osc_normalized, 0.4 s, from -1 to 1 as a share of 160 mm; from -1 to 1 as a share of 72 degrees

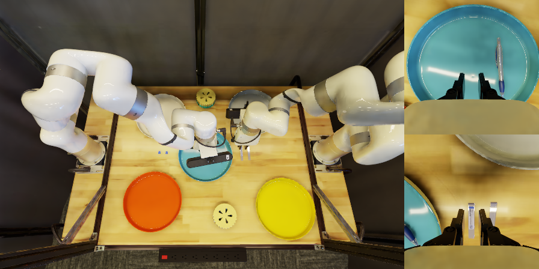R 27 -154 41, -10 1 -100, 1 -100 -1, 19. L 5 25 60, -1 0 -100, 19 -98 0, 22. Camera -306 39 1015, 37 -1 -93, 0 -100 0

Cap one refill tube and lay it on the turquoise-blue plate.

[-0.002, -0.004, -0.003, 0.000, 0.000, 0.000, 0.55, -0.009, 0.473, -0.011, 0.004, -0.023, -0.140, 0.50]
